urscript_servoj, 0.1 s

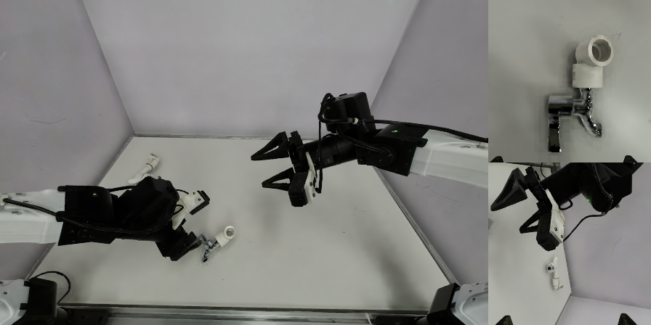R joints 42 85 70 -17 -46 -105, 222 -34 293, -5 93 -37, 13 37 92, 70. L joints -58 74 42 -25 -5 -7, 182 138 108, 37 -41 -83, -76 -65 -2, 76. Camera -91 4 590, 75 0 -66, 2 -100 2
servoj([0.7351, 1.4777, 1.2142, -0.2917, -0.8048, -1.8400]) # right
rq_move(67) # right
servoj([-1.0102, 1.2841, 0.7270, -0.4286, -0.0857, -0.1149]) # left
rq_move(49) # left

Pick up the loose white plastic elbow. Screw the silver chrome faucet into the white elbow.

halt
